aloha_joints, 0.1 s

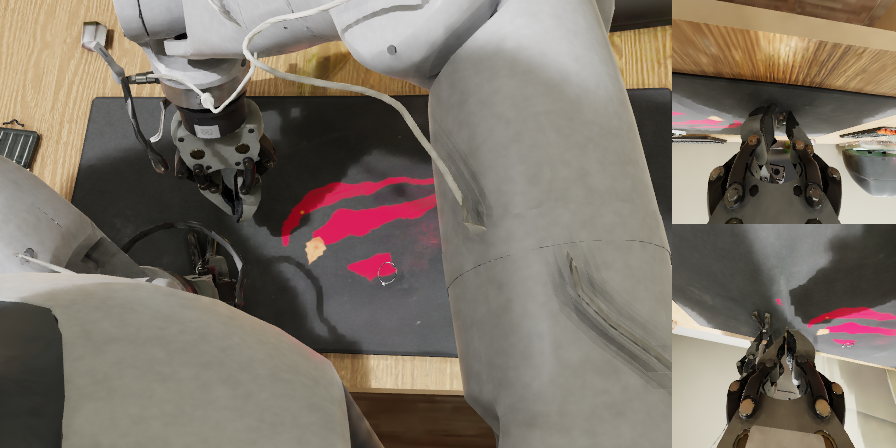R joints 11 -99 -43 -61 67 34 58, 335 54 52, -35 6 -94, 20 -97 -14, 1. L joints -6 -80 46 -121 69 -37 -65, 264 89 17, 42 5 -91, -12 99 0, 11. Camera 5 -201 849, 36 18 -92, 7 -98 -17
[-0.098, -1.392, 0.808, -2.115, 1.211, -0.653, -1.142, 0.09, 0.200, -1.729, -0.757, -1.065, 1.163, 0.592, 1.021, 0.01]

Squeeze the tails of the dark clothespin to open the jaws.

[-0.098, -1.392, 0.808, -2.115, 1.211, -0.653, -1.142, 0.05, 0.232, -1.676, -0.779, -1.098, 1.129, 0.512, 1.061, 0.00]
